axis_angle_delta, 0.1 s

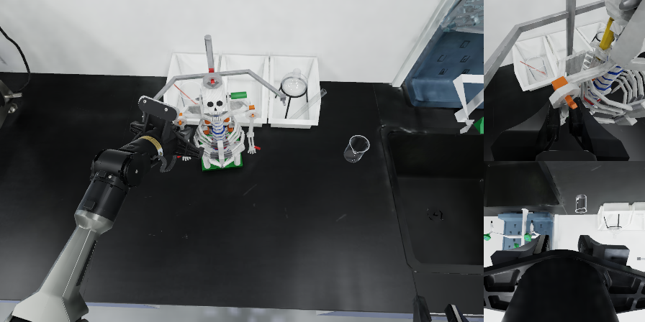R 209 -332 267, 85 -16 -50, 17 99 -3, 33. L 558 136 248, 75 -28 -60, -37 -93 -2, 8. Camera 170 -13 839, 47 2 -88, 4 -100 0

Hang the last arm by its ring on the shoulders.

right gripper: 3.4
left rotation: -0.08 -0.91 0.41 0.1; gripper: 2.1
